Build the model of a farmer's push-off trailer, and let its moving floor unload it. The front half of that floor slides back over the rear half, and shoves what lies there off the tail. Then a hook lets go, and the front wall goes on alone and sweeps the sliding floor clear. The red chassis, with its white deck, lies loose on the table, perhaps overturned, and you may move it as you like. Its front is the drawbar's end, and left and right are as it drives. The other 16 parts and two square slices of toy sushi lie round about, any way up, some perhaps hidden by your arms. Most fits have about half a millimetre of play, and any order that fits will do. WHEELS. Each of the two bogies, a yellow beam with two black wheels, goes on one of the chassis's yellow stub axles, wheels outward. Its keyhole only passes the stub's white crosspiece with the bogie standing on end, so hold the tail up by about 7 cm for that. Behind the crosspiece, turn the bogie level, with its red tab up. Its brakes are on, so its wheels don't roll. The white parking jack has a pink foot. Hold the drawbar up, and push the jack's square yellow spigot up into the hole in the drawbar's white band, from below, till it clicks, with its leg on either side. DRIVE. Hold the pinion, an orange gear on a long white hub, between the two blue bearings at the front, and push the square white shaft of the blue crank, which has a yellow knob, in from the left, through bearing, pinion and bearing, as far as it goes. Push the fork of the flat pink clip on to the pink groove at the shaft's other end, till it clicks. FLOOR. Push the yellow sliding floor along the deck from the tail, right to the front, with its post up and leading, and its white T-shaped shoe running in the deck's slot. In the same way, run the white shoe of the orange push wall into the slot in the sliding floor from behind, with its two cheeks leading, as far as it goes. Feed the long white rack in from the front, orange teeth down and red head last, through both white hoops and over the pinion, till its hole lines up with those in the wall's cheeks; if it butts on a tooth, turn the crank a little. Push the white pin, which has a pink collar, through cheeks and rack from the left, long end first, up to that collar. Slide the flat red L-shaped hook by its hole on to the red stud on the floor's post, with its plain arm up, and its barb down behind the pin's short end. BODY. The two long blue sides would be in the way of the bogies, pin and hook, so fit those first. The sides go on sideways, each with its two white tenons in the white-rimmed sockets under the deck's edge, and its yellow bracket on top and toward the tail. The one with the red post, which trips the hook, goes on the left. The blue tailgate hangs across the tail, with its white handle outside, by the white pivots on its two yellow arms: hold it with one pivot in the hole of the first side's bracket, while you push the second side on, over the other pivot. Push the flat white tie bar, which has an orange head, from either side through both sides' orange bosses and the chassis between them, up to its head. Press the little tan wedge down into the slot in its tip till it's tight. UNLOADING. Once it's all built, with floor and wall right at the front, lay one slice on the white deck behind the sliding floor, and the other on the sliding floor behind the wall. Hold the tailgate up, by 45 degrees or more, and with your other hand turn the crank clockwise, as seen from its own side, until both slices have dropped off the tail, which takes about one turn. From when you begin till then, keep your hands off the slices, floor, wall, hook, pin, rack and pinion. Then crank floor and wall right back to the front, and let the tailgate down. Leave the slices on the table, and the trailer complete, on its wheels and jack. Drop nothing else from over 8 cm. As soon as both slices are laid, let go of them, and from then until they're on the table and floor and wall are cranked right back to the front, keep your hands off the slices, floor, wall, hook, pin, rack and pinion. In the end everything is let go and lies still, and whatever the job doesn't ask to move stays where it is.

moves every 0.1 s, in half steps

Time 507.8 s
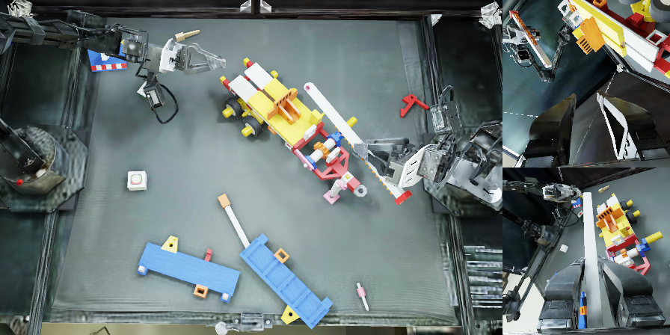C569 R547691334425538554564561546015 L487703383597516481500575566027

R534526459516496476490 L497516514519518508500
R541534455520496474490 L498518513521522508500
R533528457517494478490 L498516515517516506500
R534532456517494478490 L496514516517516506500
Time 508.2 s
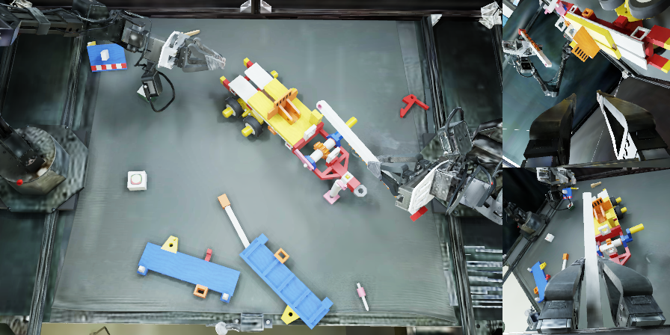C569 R553696328429542557571547553015 L487705384593523472506567574027

R539540456520494474490 L495516515521522508500
R535536458516494476490 L498514515519518508500
R535540458516494476490 L498514515519518508500
R542546457520494474490 L498516515520520507500
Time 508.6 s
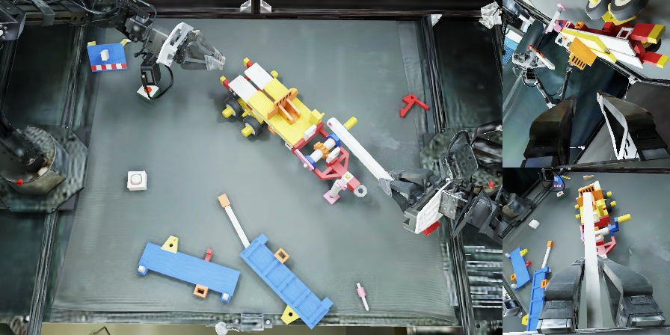C569 R560703322435546560575530559015 L486707385588532463513557581027

R538544459517494478490 L496514516517518506500
R538546459517494478490 L496514516520518507500
R540554458518496475490 L496514516523520507500
R536550462517496478490 L497514514520518507500
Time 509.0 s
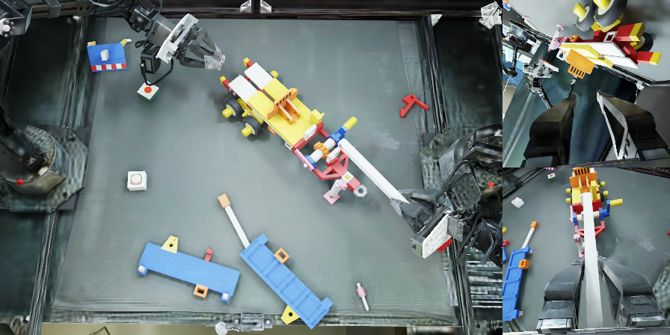C569 R567711316440549563576512564015 L485709387581541457521548585027

R534552463515496479490 L496516516523522507500
R535558465517496481490 L495518519528526509500
R518554483511496487490 L495520519531528509500
R500548500507498491490 L495520519533530508500
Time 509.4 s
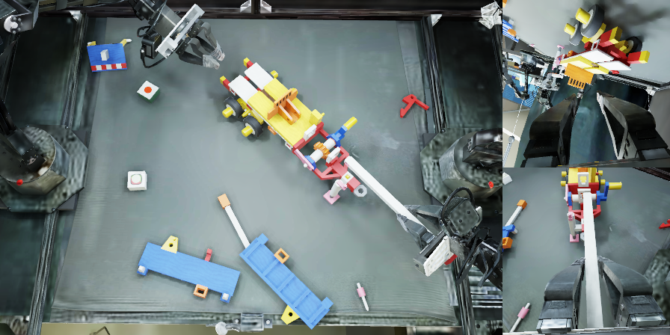C569 R571719312443550565575499566015 L484712390571553453532535588027

R493530509 L496518516533532508500
R496516509 L496518516534532510500
R500508507 L497518514532532511500
R500506507 L498520513531534509500
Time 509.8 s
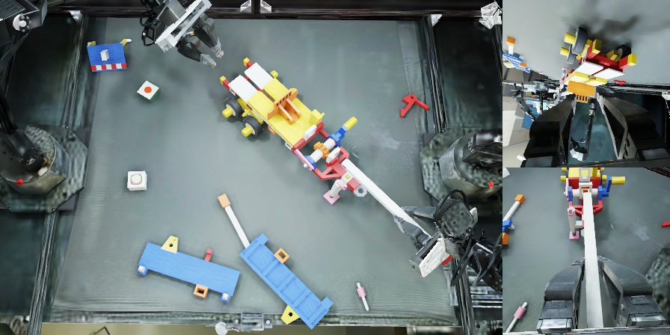C569 R570721312443551565575498567015 L482715393558567453547521586027

R499506505 L499520514533534508500
R500506507 L499520514534532510500
R501504506 L499518514534532510500
R500502504 L498520513534534510500
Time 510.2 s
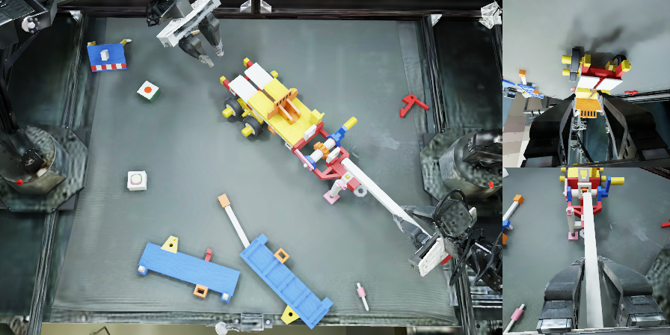C569 R570722313444550566575497566015 L481719395544579457562508578027

L502526511527530507500
L506528506522524506500
L506526506516518504500
L507520503512510500500
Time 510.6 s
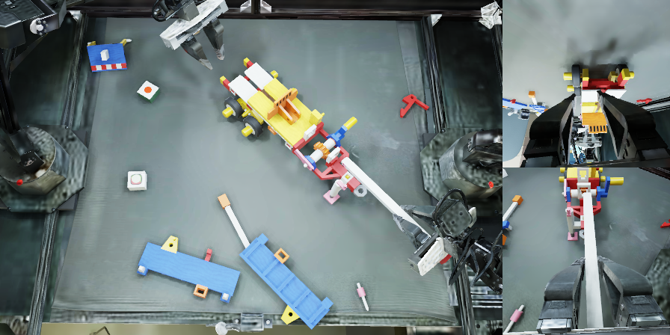C569 R570722313444550566575498566015 L481723396534586462571503570027

L507516500506506499500
L508516498
L507520496
L506520494
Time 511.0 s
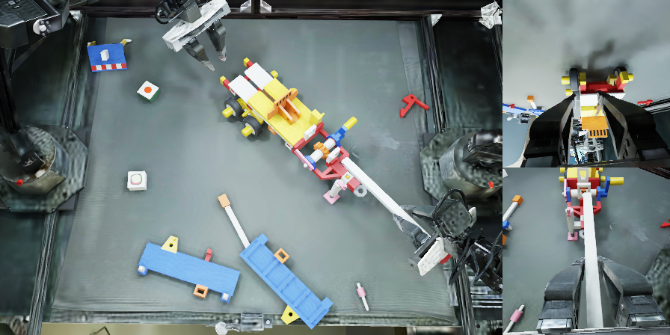C569 R570722313444550566575498566015 L482725397534586463572501570027

L505520492
L504516491
L502510492
L502508492
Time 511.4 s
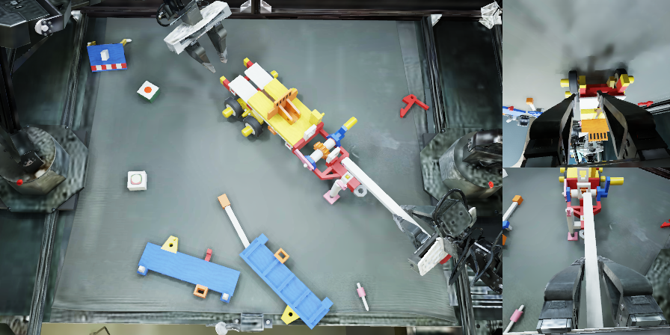C569 R570722313444550566575498566015 L482727397534587464572501570027

L500508493
L500508493
L500508493
L501506495
L500504496
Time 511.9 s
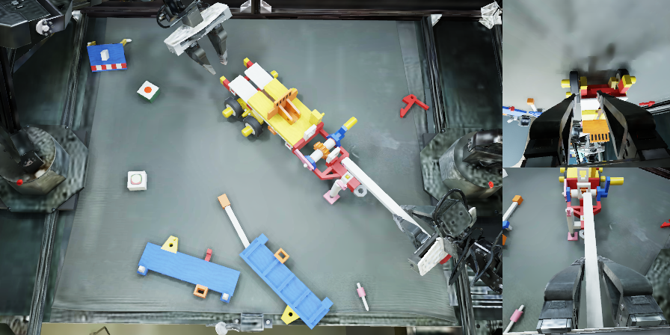C569 R570722313444550566575498566015 L482728396534586463572501569027

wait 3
L502504496
L503510493
L505510492
L505512492499502498500
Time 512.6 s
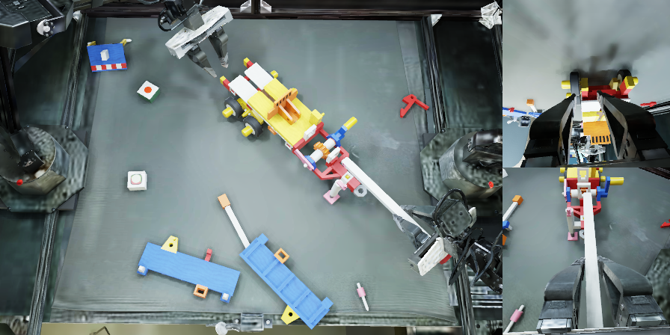C569 R570722313444550566575498566015 L483729395534586463573501569027

L505512492
L505512492
L505512492
L505512492
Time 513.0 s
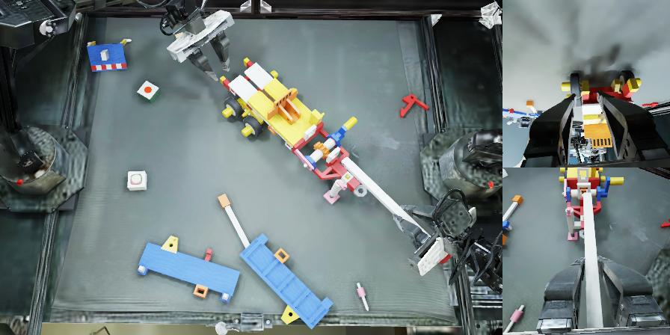C569 R570722313444550566575498566015 L484731394535586462573501568027

L506512494
L505512492
L505514492
L506512494
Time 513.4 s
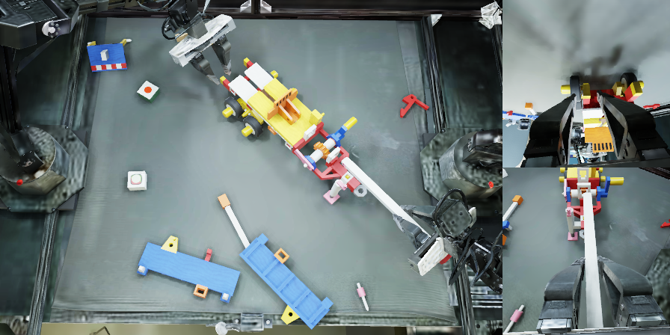C569 R570722313444550566575498566015 L484734393535586462573501568027

L506514494
L507514491
L506512494
L504506495
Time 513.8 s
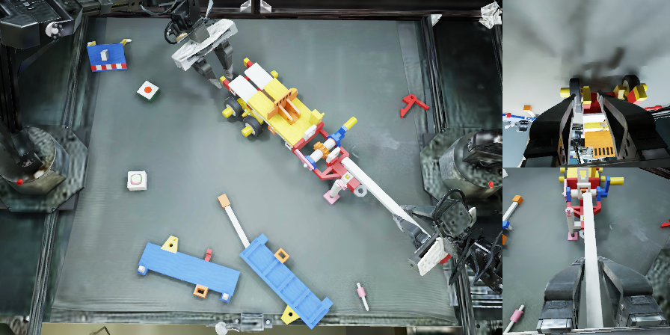C569 R570722313444550566575498566015 L485736392534586462573501568027

hold
hold
hold
L500500500500502500473
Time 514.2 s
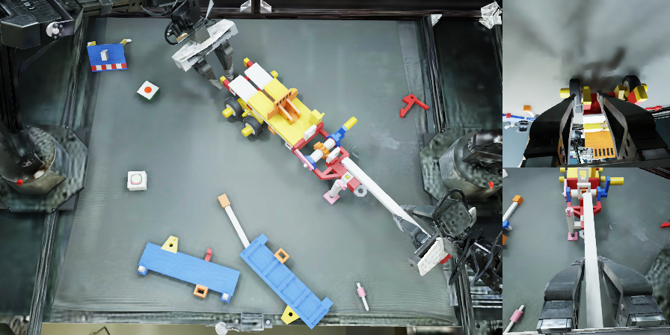C569 R570722313444550566575498566015 L485736392534586462573501568020

L499500498500502500473
L500500500500500500486
L500500500500500500490
L501498502500500500490
L500500500500500500490
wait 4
R498506497498498504490
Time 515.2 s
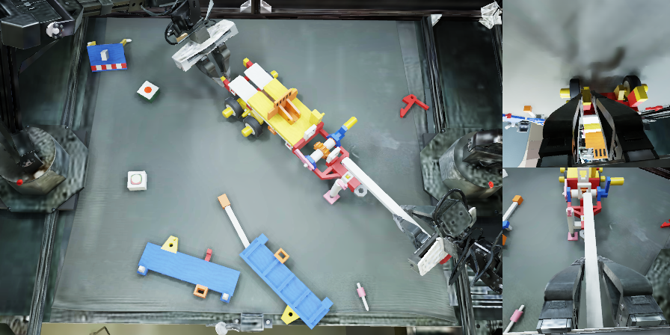C569 R570722313444550566575498566015 L485736392534586462573501568010

R500510496499498505490
R499510494499496505490
R497508499
R494506506
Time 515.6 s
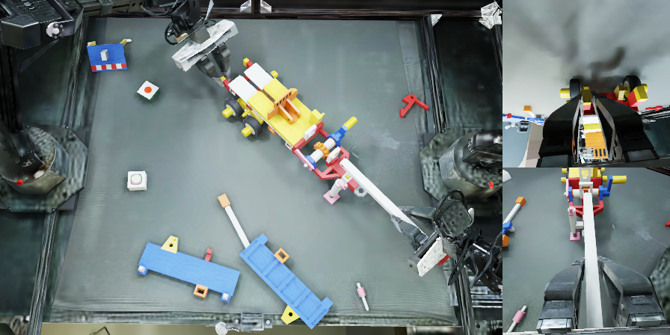C569 R570723313442549565575500567015 L485736392534586462573501568010

R496504505
R493504509
R492502510
R491502512
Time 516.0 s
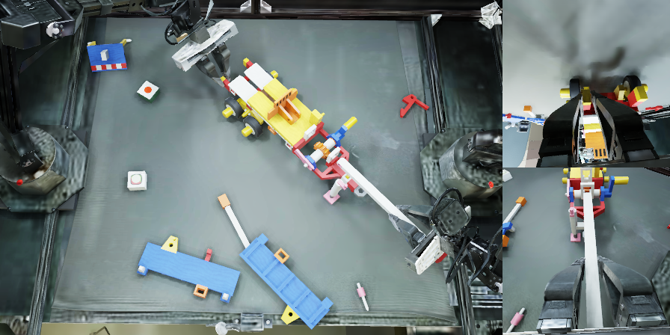C569 R569724314441549565574500567015 L485736392534586462573501568010

R495500508
hold
hold
hold
R498498504499500503490
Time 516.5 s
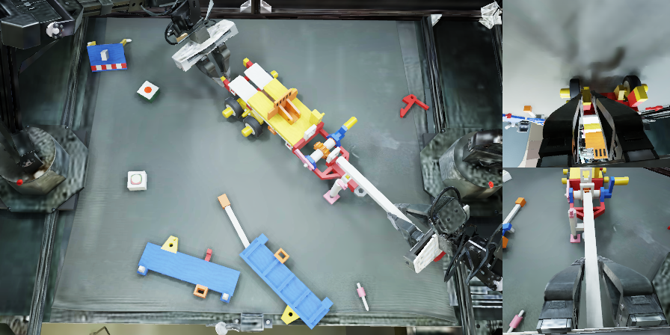C569 R568724314441549565574500567015 L485736392534586462573501568010

R496500505
R495500508
R494500506
R494500506
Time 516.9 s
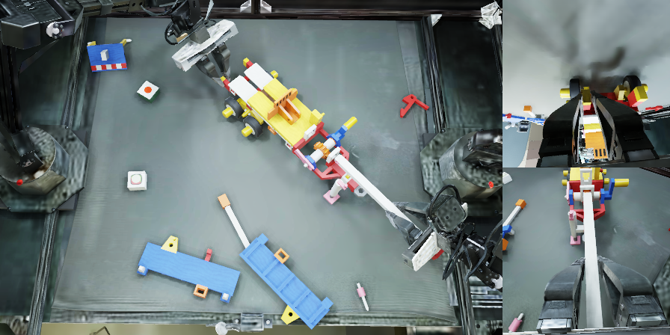C569 R567724315441548565574501567015 L485736392534586462573501568010

R494500506
R492500507
R492500510
R492500510
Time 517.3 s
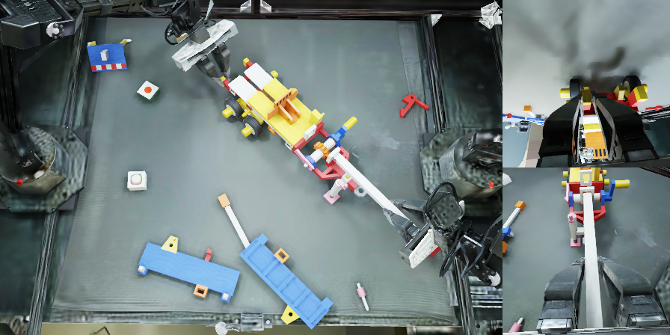C569 R566724317441548565574501567015 L485736392534586462573501568010

R493500509
R495500508
R494498506
R495500508
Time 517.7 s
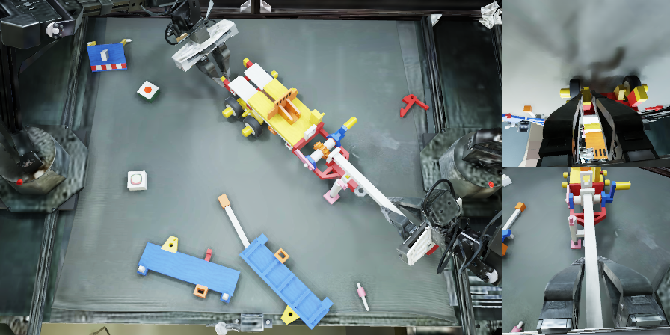C569 R565724318440548564574502567015 L485736392534586462573501568010

R495500508
R496500505
hold
hold
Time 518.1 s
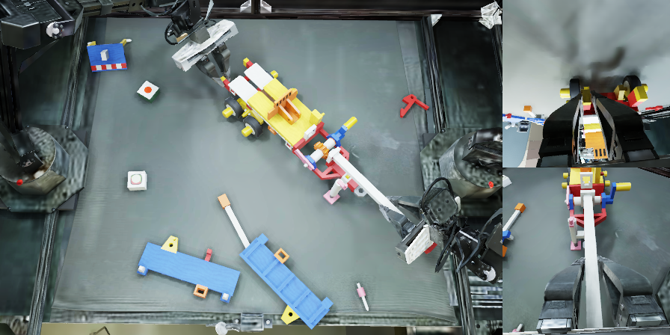C569 R565724318440548564574502567015 L485736392534586462573501568010

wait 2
R499500503499498498490
R499500505
R495500508
R492500510
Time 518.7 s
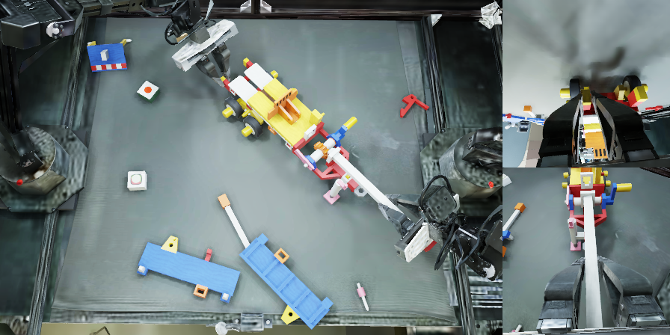C569 R564724319440549564573501568015 L485736392534586462573501568010

R495502508
R493502509
R492502510
R492500510
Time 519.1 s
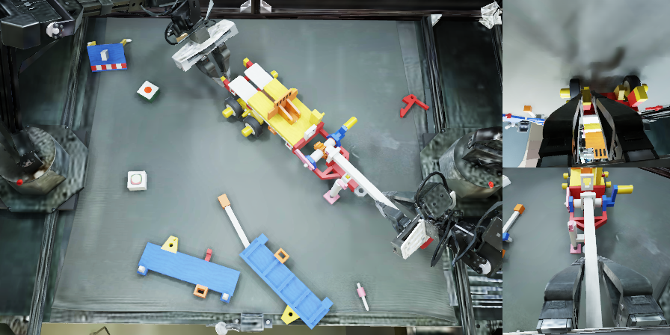C569 R563724321440549564573501568015 L485736392534586462573501568010

R492500510
R490500511
R490500511
R490500511
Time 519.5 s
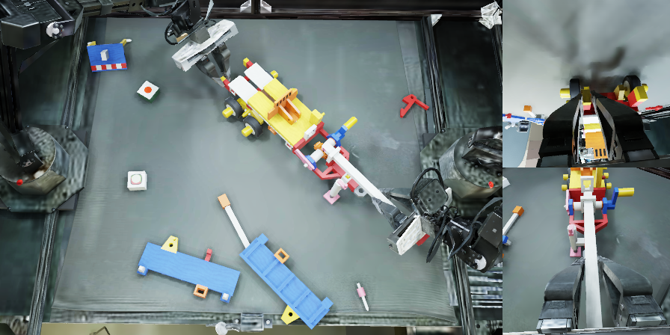C569 R561724322440549564574501568015 L485736391534586462573501568010

R490500511
R491500512
R491500512
R491500512
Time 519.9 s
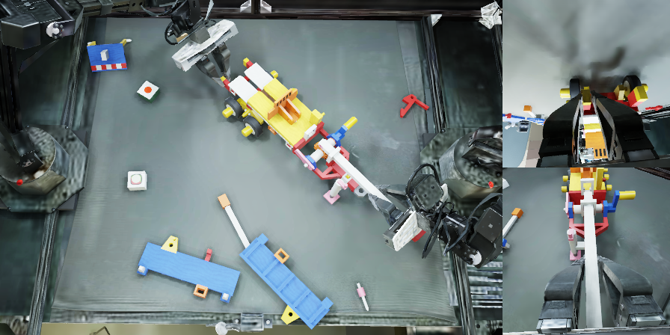C569 R560724324440549564573502568015 L485736391534586462573501568010

R491502512
R490502511
R490502511
R490500511
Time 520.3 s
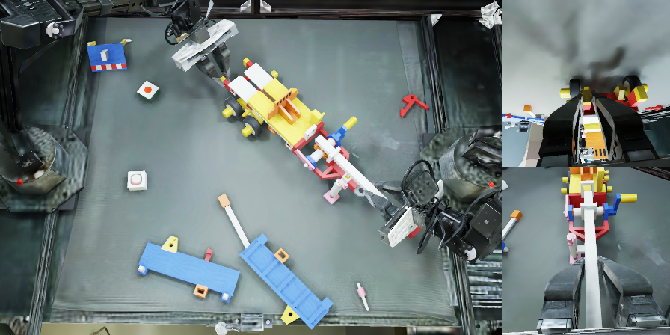C569 R558724326440549564574502568015 L485736391534586462573501568010

R490500511
R491500512
R492500510
R491500512
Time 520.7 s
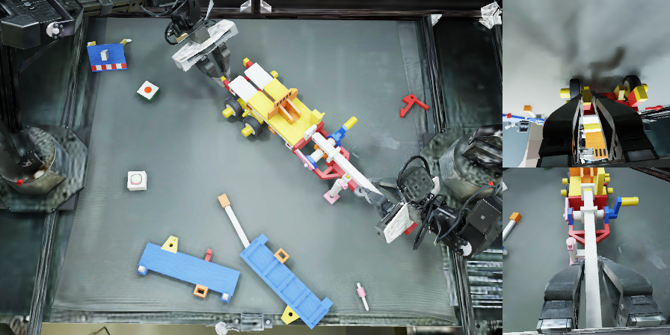C569 R556724327440549564573502568015 L485736391534586462573501568010

R490502511
R493500511
R493502509
R494500506
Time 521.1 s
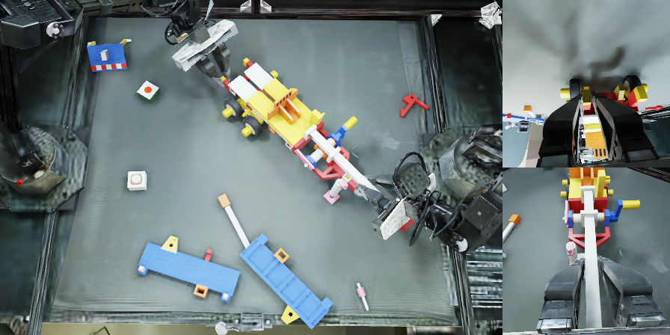C569 R555724329440549563573502568015 L485736391534586462573501568010

R494502506
R495502508
R493502509
R492500510
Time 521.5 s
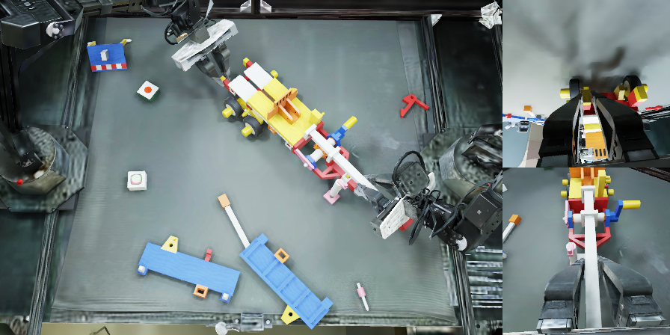C569 R555724329440549563573502568015 L485736392534586462573500568010

R500500500
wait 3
R501500502499498498490
R501498502497498495490
R498498504
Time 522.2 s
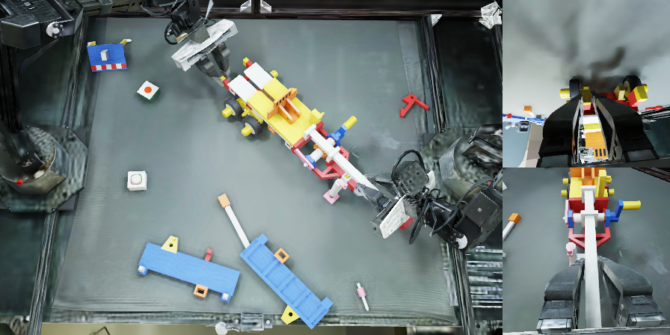C569 R555724330440551562573501569015 L485736392534586462573500568010

R496500505
R496502505
R496502505
R496502505
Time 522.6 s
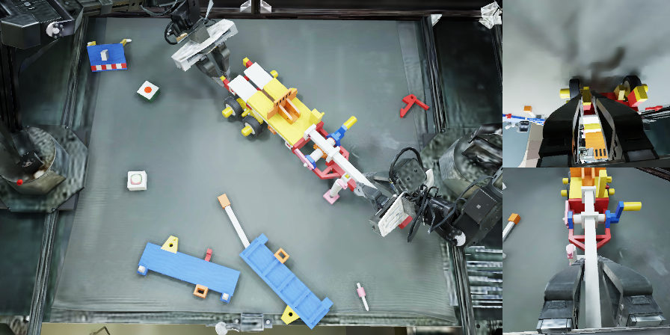C569 R554724330441551562573501569015 L485736392534586462573500568010

R494502506
R497502502
hold
hold
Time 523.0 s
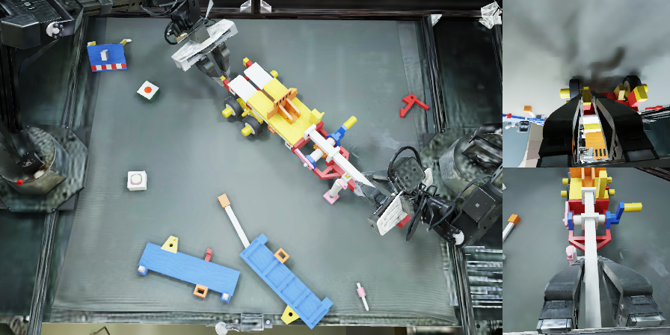C569 R553724331441551562573501569015 L485736392534586462573500568010

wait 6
R499500503
R499498503501498497490
R496500509
R492500510
R492500510
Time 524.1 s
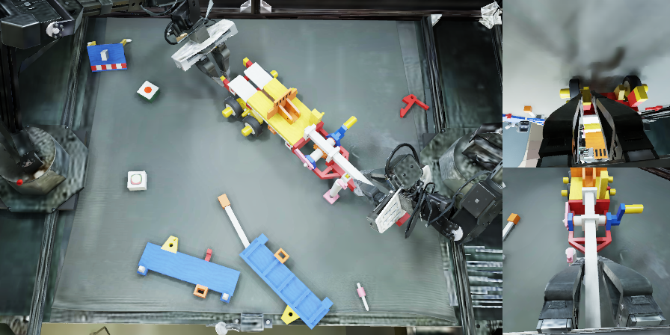C569 R553724332441552561572501569015 L485736392534586462573500568010

R490500511
R489500513
R489500513
R489500513
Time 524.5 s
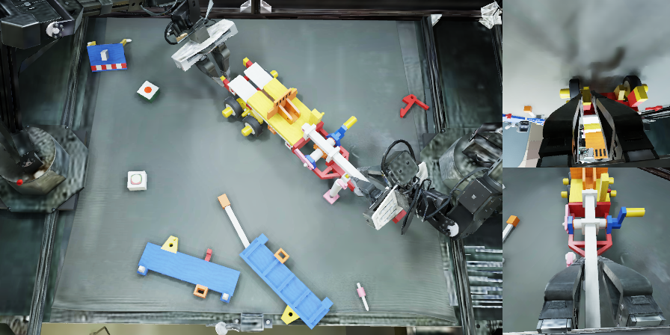C569 R551724333441553561572501569015 L485736392534586462573500568010

R489500513
R489500513
R488500514
R488500514
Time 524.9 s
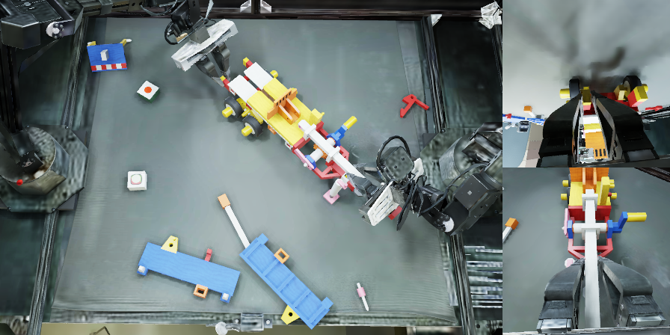C569 R549724335441553561572501569015 L485736392534586462573500568010

R489500513
R490500511
R491500512
R491502512
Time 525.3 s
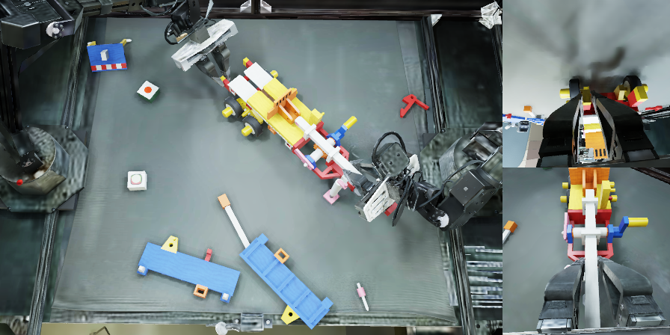C569 R548724337441553561572501569015 L485736392534586462573500568010

R491500512
R488500512
R488500514
R489500513
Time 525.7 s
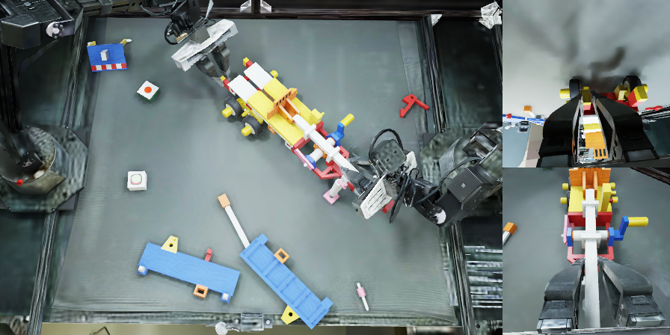C569 R547724338440553561572501570015 L485736392534586462573500568010

R491502512
R500500500500500500490
R500500500
hold
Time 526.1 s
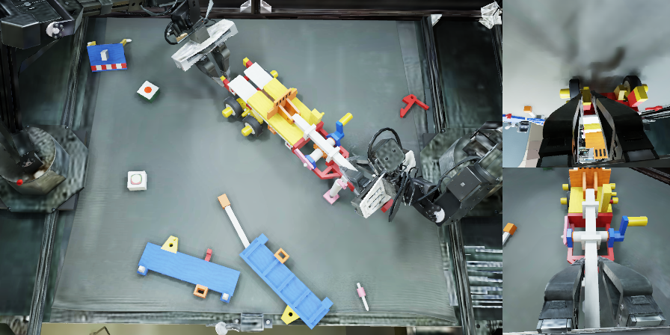C569 R546724338440553560571501570015 L485736392534586462573500568010

hold
R498500501
R498498501
R495498503
R494498506
R492498507
R492498510
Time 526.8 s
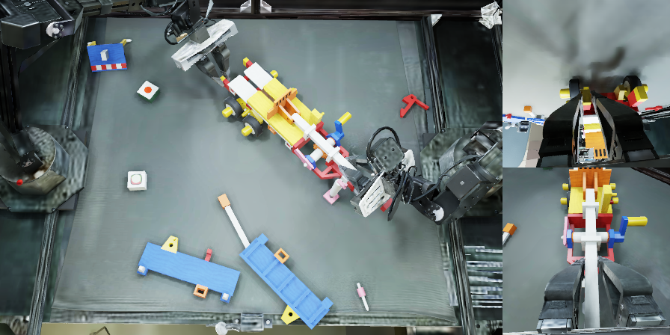C569 R546724339440553560571501570015 L485736392534586462573500568010

R491498508
R492500510
R491498508
R491498508
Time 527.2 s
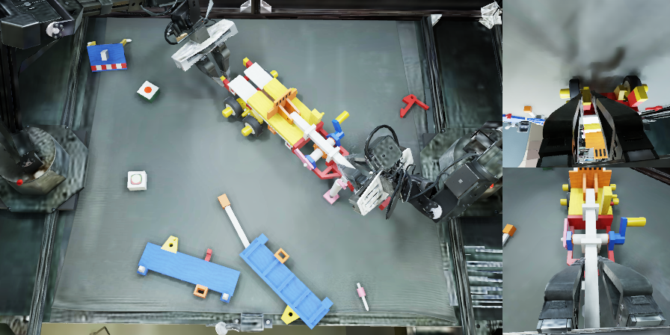C569 R545724340440553560571501570015 L485736392534586462573500568010

R492498507
R494500506
R496498505
R498500504
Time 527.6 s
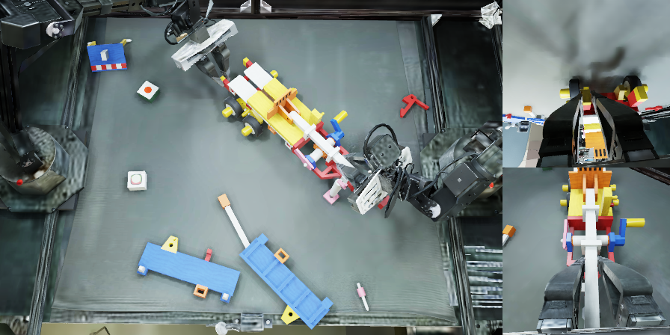C569 R545724340440553560571501570015 L485736392534586462573500568010

R498498504
R498500504
R497500502
R497498502
R498498504498500501490
R498500504
R496498505
R496498505
R495498503
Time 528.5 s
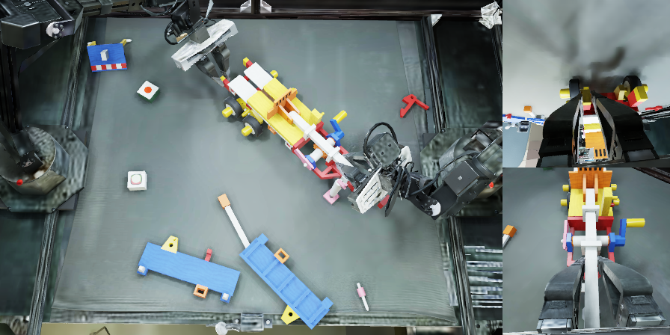C569 R545724340440554559571502570015 L485736392534586462573500568010

R495498503
R498500504
R497500502
hold
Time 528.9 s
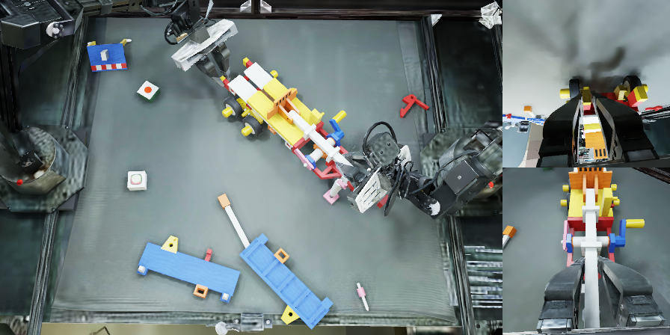C569 R544724341440554559571502570015 L485736392534586462573500568010

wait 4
R498498501500500500514
R498498501500500500510
R498498501500500500508
R500498496
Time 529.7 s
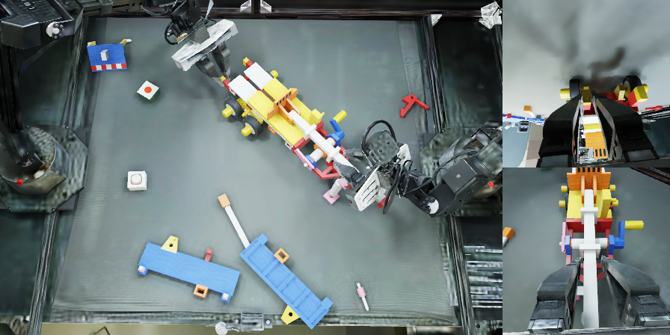C569 R544724341441554560572501570025 L485736392534586462573500568010

R499498494
R500500496
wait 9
L500500500500500500514
L500500500500500500510
L498500501500500500507
L492500514
